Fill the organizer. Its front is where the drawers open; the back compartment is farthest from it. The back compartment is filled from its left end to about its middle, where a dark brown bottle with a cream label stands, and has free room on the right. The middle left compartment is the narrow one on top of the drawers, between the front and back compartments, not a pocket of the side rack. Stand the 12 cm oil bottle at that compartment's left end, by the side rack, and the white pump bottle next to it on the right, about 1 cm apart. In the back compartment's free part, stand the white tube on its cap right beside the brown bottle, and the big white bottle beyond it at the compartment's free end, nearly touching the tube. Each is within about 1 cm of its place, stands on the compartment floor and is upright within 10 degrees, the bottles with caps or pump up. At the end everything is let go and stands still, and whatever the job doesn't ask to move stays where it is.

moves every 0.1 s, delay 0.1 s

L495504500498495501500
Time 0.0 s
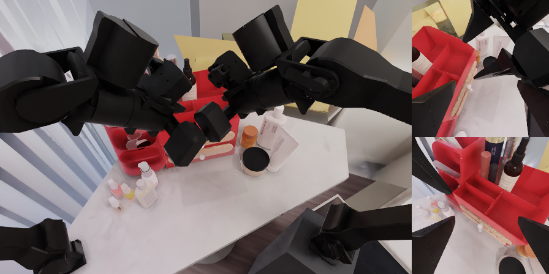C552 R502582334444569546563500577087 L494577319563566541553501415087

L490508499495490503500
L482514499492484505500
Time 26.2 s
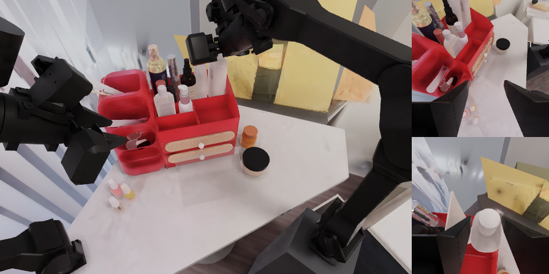C552 R507573379473564572594500535042 L460570308553571546565501424049

hold
hold
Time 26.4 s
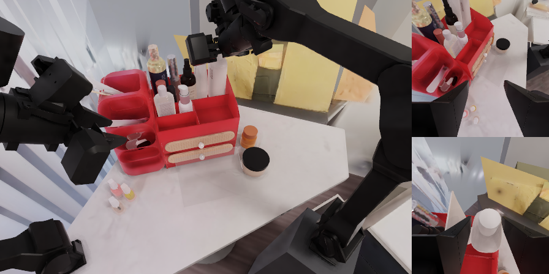C552 R507574379473564572594500535042 L460570308553571546565501424049

R502490496
R504478491
R515478480502495500500
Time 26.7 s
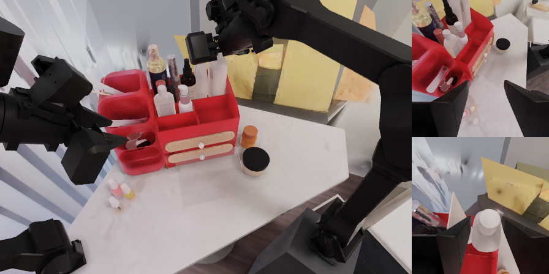C552 R507571378473564572594500535042 L460570308553571546565501424049

R524485471503489501500
R530489462504487501506
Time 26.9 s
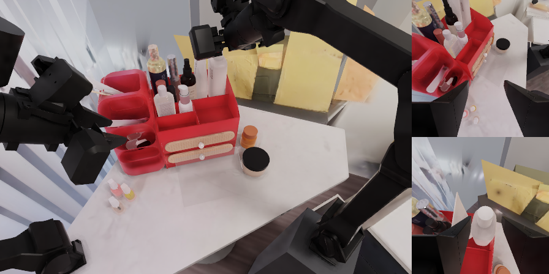C552 R510567373470563572592500538042 L460570308553571546565501424049

R531491457504487501506
R528489459503491501505
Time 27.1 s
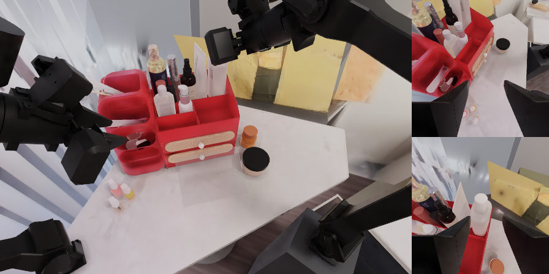C552 R516564366463561570588500547046 L460570308553571546565501424049

R526487463502495501500
R518489472501497500500
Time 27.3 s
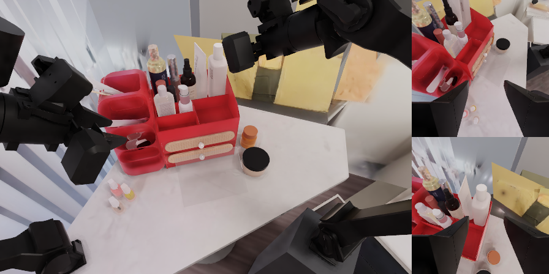C552 R521561357458559569585500552048 L460570308553571546565501424049

R512492480
R505495491
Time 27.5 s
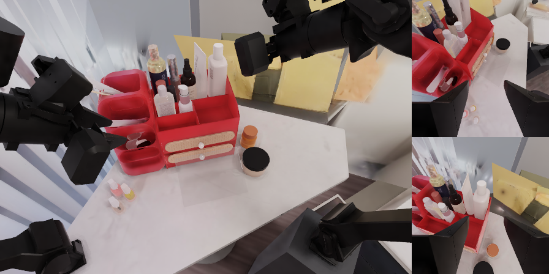C552 R525559352457558569585500553048 L460570308553571546565501424049

R502498497
hold
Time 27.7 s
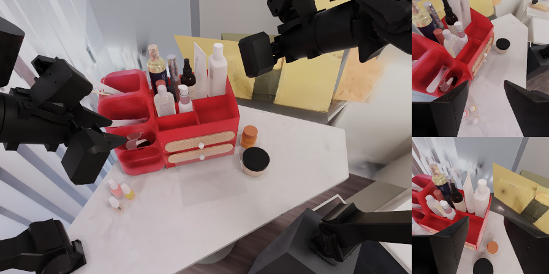C552 R525558351456558569584500554048 L460570308553571546565501424049

hold
hold
